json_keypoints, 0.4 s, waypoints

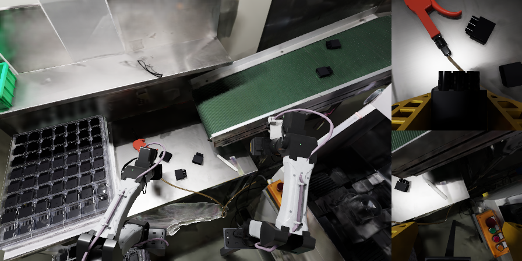R 274 -276 316, 50 -1 -87, 1 -100 2, 94. L 257 200 127, 47 3 -88, 4 -100 -1, 49. Camera -117 21 983, 57 -2 -82, -1 -100 2
{"right": {"points": [213.9, -274.7, 420.3, 273.3, -219.3, 315.2, 274.4, -333.3, 317.6]}, "left": {"points": [201.1, 196.1, 232.8, 258.7, 164.9, 126.4, 255.8, 234.2, 127.1]}}

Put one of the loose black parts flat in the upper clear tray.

{"left": {"points": [190.2, 355.4, 245.9, 248.7, 349.3, 140.5, 244.9, 376.2, 140.3]}}
